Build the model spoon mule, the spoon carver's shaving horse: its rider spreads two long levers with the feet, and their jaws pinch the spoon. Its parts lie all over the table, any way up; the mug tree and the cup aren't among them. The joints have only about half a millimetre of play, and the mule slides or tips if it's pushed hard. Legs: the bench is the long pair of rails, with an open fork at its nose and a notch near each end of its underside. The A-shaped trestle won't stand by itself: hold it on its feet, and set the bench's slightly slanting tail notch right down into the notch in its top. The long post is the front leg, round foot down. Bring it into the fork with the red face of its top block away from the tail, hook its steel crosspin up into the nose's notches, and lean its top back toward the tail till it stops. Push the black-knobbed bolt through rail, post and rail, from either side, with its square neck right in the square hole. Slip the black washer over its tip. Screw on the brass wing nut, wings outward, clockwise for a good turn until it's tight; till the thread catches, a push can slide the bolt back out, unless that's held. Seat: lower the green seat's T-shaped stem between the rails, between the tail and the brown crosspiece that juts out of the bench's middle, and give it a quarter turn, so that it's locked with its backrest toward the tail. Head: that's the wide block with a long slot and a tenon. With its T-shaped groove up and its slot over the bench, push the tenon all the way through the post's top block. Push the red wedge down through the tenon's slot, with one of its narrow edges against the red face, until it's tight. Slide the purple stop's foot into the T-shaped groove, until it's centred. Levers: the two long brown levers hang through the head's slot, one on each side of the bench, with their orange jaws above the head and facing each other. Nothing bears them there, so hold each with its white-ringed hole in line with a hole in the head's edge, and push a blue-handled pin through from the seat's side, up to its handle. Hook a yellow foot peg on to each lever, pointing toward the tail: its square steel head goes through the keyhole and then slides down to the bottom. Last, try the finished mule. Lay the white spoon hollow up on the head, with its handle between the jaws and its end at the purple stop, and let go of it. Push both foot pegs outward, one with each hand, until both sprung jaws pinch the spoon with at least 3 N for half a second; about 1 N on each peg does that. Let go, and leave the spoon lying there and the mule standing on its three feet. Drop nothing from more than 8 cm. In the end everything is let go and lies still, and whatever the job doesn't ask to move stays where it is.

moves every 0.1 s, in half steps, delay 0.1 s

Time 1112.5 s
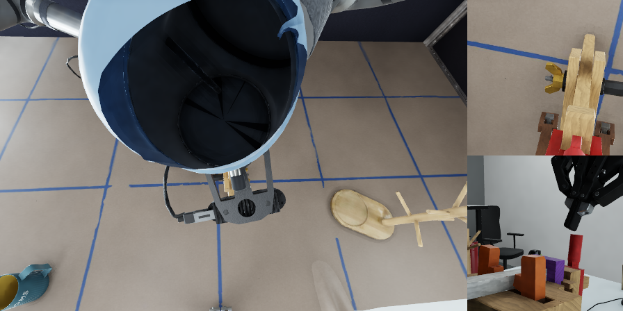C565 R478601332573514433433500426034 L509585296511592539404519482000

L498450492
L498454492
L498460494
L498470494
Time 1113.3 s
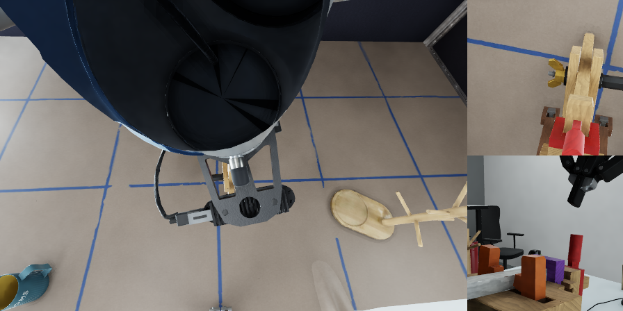C565 R478601332573514433433500426034 L509578295511592539404520482000

L499492498
L499492498
L499494498
L499496498
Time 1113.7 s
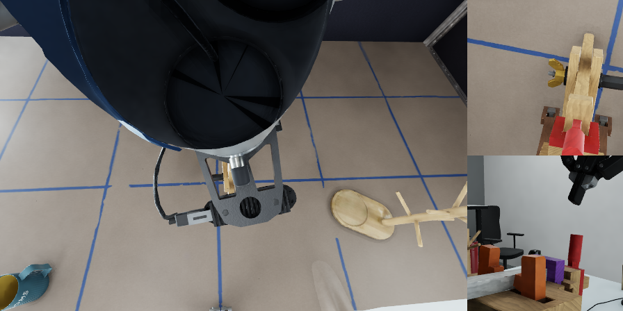C565 R478601332573514433433500426034 L509577294511592538404519482000

hold
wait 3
L510508497498502501500
L533522486495504504500
L572542474488506508500
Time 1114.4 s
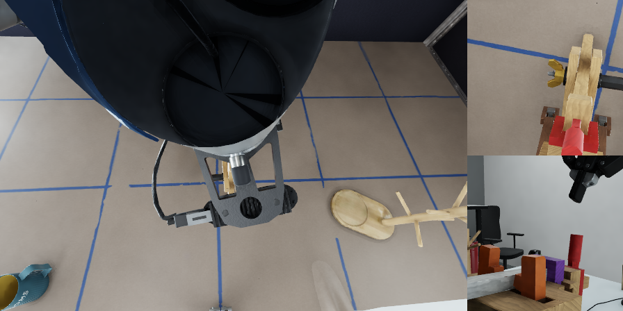C565 R478601332573514433433500426034 L509577294511592538403519482000

L615562466480506510500
L651572468473508514500
L672572476470508517500
L677564491470508517500
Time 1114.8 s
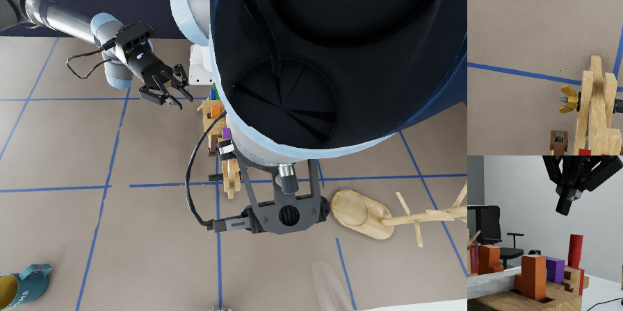C565 R478601332573514433433500426034 L520583290508595531402514484000

L664550505472508517500
L631534513479506513500
L589522513486504508500
L553512511491502505500
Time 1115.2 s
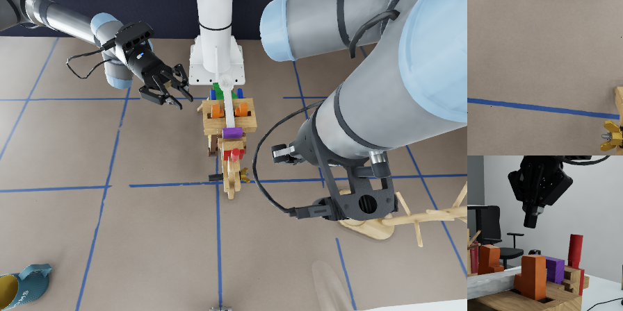C565 R478601332573514433433500426034 L539589290502598519401505486000

L529508506
L516504504
L509504502
L507504502
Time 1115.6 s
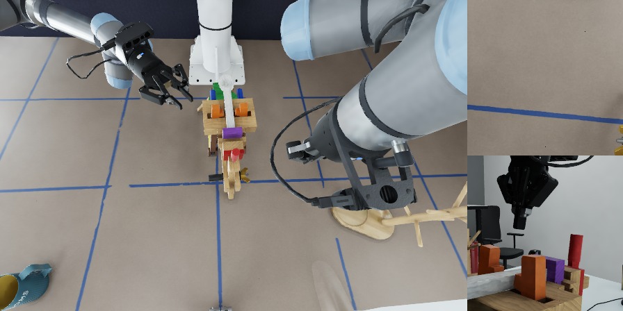C565 R478601332573514433433500426034 L544590291501599517401503487000

L504502501
hold
hold
hold
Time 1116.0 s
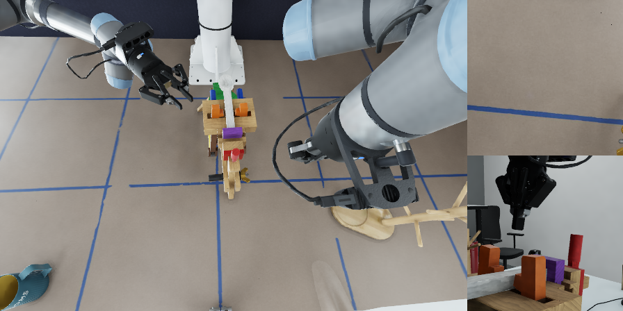C565 R478601332573514433433500426034 L545590291501599516401503487000

hold
L500508500
L502528499497502503500
L503556503492502507500
L507590510487502512500
L505618524483502520500
L507634538480502525500
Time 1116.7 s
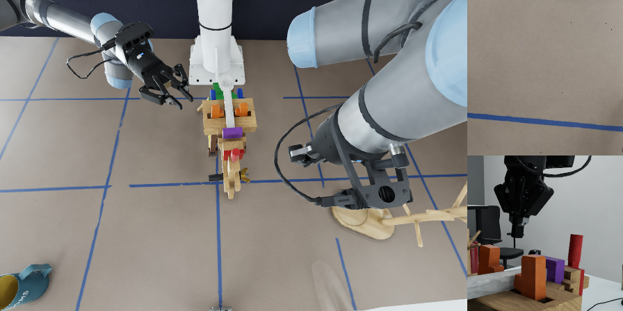C565 R478601332573514433433500426034 L546596290499599513401500487000

L508640556478502530500
L508636575479504533500
L508624591480504537500
L508606604484504536500
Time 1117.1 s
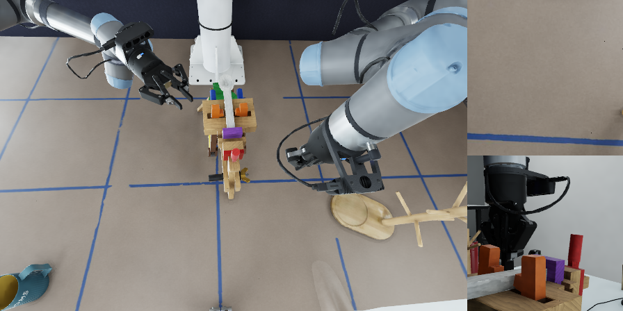C565 R478601332573514433433500426034 L547612295488599504401488488000

L509584606487502535500
L507562600490502530500
L505542580494502523500
L502526556496502516500
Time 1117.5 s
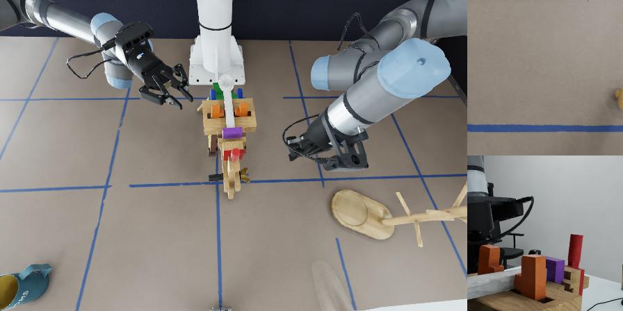C565 R478601332573514433433500426034 L549623307474596498404474490000

L498516536498502509500
L496508522
L495506512
L496504507
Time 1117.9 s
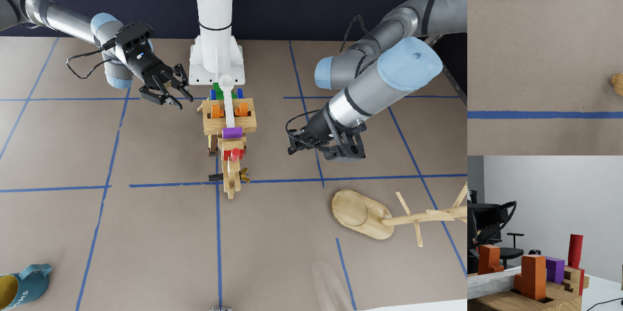C565 R478601332573514433433500426034 L549625312469595497405469491000

L495502506
L495502506
L497502503
hold
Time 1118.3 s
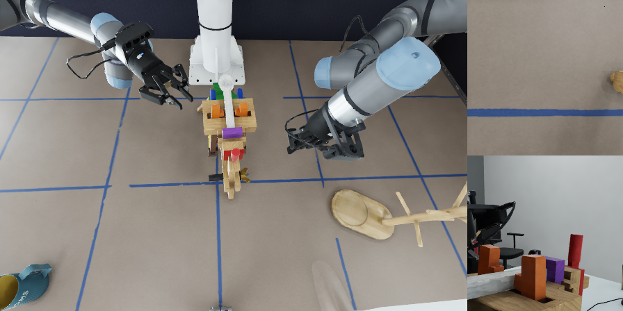C565 R478601332573514433433500426034 L549626312469595497406468491000

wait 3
L498506501
L488522508497500503500
L472544519496500507500
L453572533493500512500
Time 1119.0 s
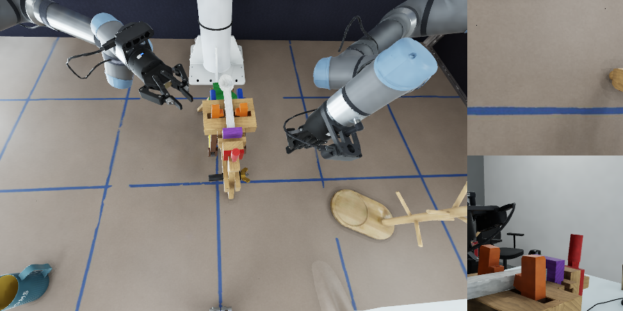C565 R478601332573514433433500426034 L548627313468595497406468492000

L438596550493500519500
L424614568493500525500
L416624588494500529500
L412626605496500535500
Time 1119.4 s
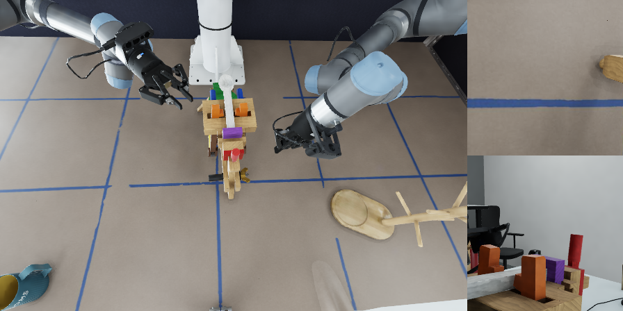C565 R478601332573514433433500426034 L541637318462592494408461493000

L416620617498498536500
L423608621501498537500
L435590617502498535500
L450570605503498530500
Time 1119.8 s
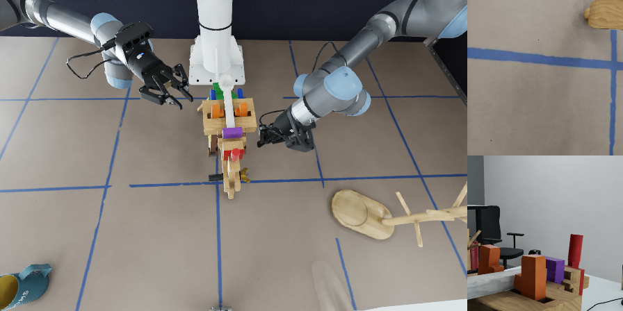C565 R478601332573514433433500426034 L531651331449585493415448493000

L464550582503498524500
L479532554503498516500
L489518533501498510500
L494510516
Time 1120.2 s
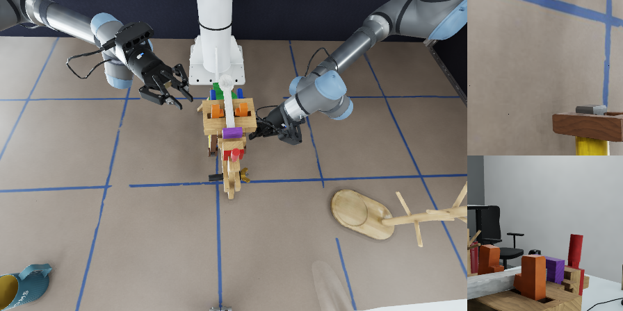C565 R478601332573514433433500426034 L525658342440580494421439492000

L498504507
hold
hold
hold
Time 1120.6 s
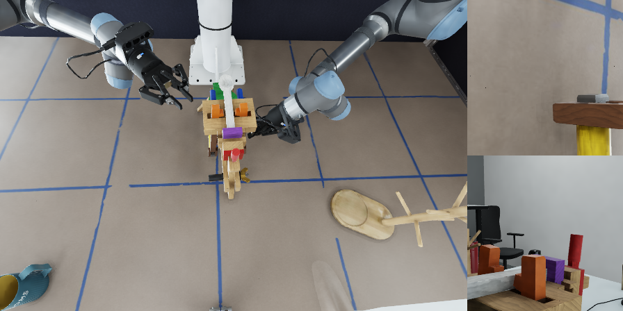C565 R478601332573514433433500426034 L525659343438578493422438492000

hold
R504510501506496500500
R511536501521490500500
R515570502540482503500
R513600502557480504500
R506614505569480507500
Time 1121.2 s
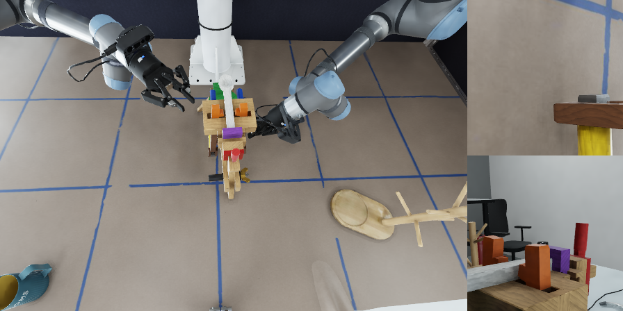C565 R480605333576519437435505424034 L525659343438578493422438492000

R499602504562484506500
R495574504545490505500
R494546502528494504500
R496524501515498502500
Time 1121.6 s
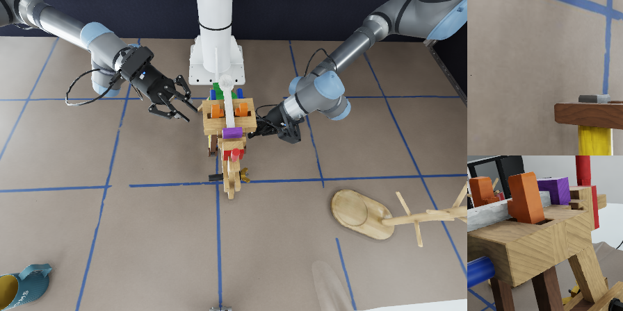C565 R480616333579535450441523423034 L525659343438578493422438492000

R496512501507500502500
R498506501
hold
hold
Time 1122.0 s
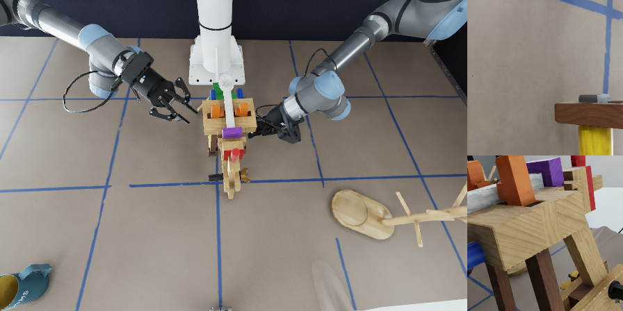C565 R480619333579538452441526424034 L525659343438578493422438492000

hold
hold
R504508499504498501500
R511532501517498501500
R521568500535496504500
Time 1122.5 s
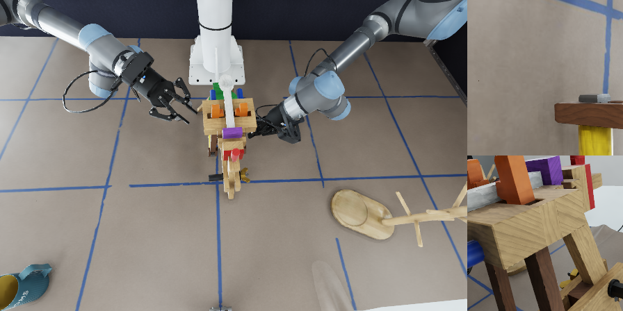C565 R480619334579538452441527424034 L525659343438578493422438492000

R527608500557498508500
R530642502579500514500
R526664503597506519500
R516670506611512523500
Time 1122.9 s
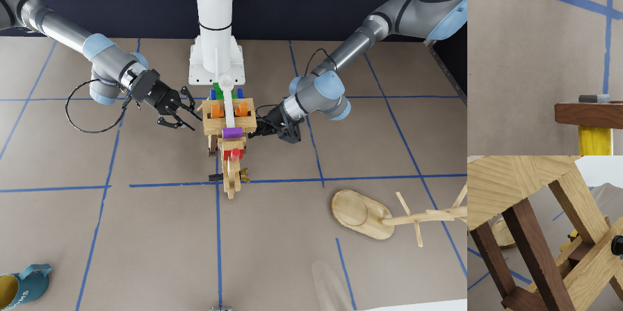C565 R483630334578550462441540430034 L525659343438578493422438492000

R506662507619520527500
R494642508619526529500
R488616508611530530500
R484586509596530528500
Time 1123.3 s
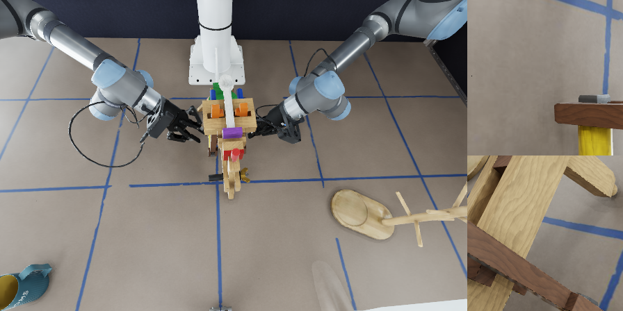C565 R484650335570570487432560459034 L525659343438578493422438492000

R485558506573524522500
R488534503548518515500
R494518502528510508500
R498510499514506504500
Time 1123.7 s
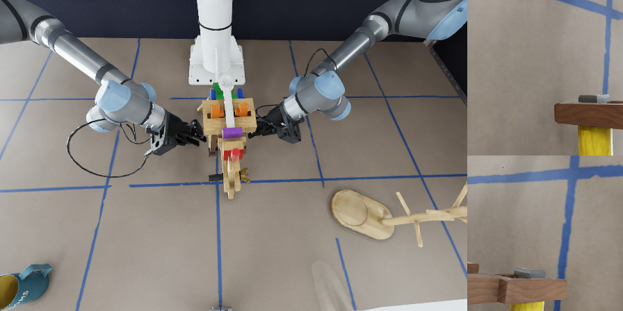C565 R482659336562578505423562487034 L525659343438578493422438492000

R499504498505502503500
hold
hold
hold
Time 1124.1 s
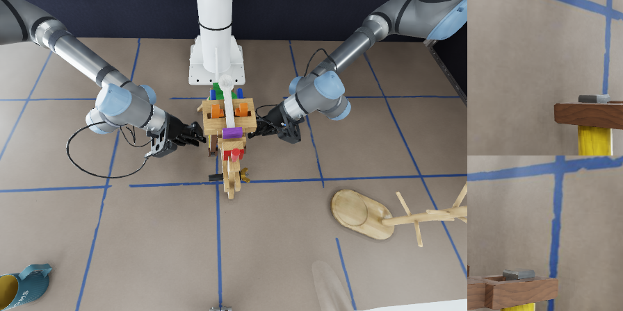C565 R482659336561579507422562491034 L525659343438578493422438492000

hold
hold
hold
R500500500499500498540 L500500500500500500540
R501500502499500498540 L500500500500500500540
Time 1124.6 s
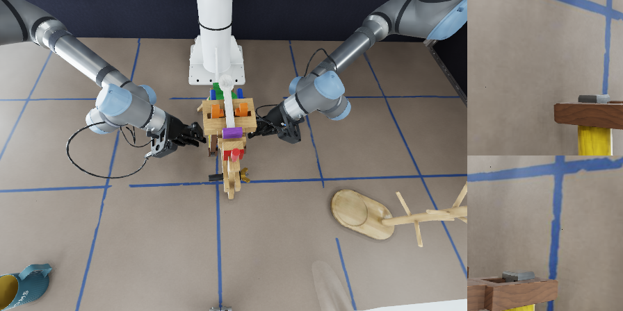C565 R482660336561579507422561491034 L525659343438578493422438492000

R501500502499500498540 L500500500500500500540
R499502502500500500540 L500500500500500500540
R499502502502500499538 L500500500500500500540
R499502502502500501522 L500500500500500500540
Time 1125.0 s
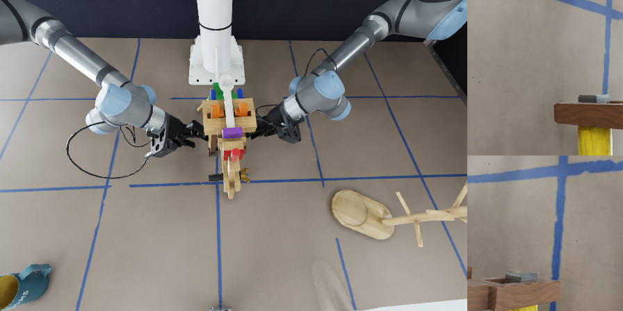C565 R482659335562578507422562491070 L525659343438578493422438492032

R499502502502500501513 L500500500500500500540
R501502502501500502513 L500500500500500500540
L500500500500500500540
L500500500500500500533
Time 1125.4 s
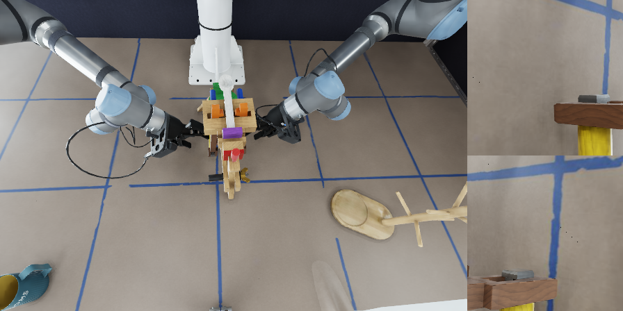C565 R482660336561579507422562491087 L525659343438578493422438492063

L500500500500500500517
R502496499 L500500500500500500508
L500500500500500500507
hold
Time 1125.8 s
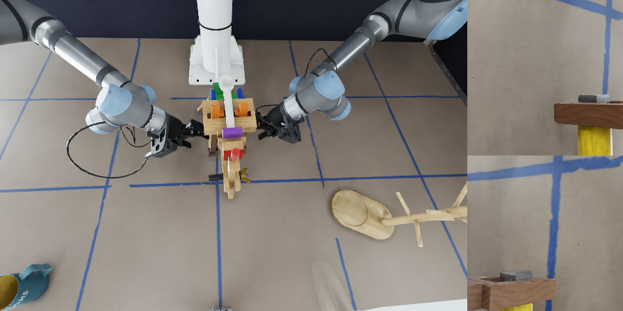C565 R482660336561579507421561491087 L525659343438578493422438492086

hold
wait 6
R504508501 L496506499
R509514502 L491512498
R515522502 L485522498
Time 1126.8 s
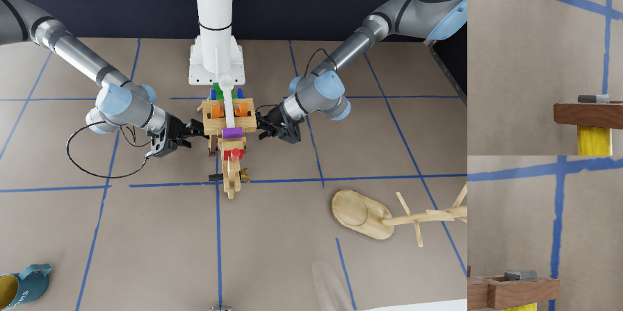C565 R482659336561579507422561491087 L525659343438578493422438492088

R524528503 L481530499
R526532505 L475536501
R528536504 L473538502
R528536504 L471538502
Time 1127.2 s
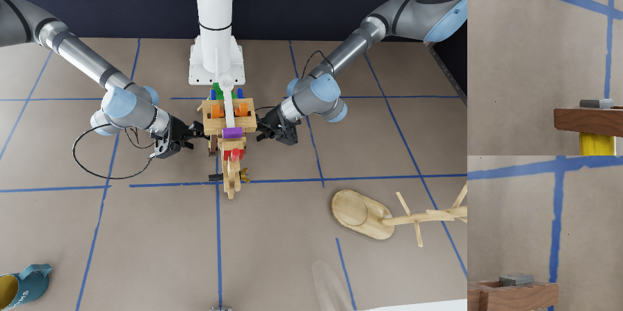C565 R484662336561579507422561491087 L523662343438578493422438492088

R528534504 L473536502
R526530503 L475532501
R522526504 L480528502
R513522502 L488524503
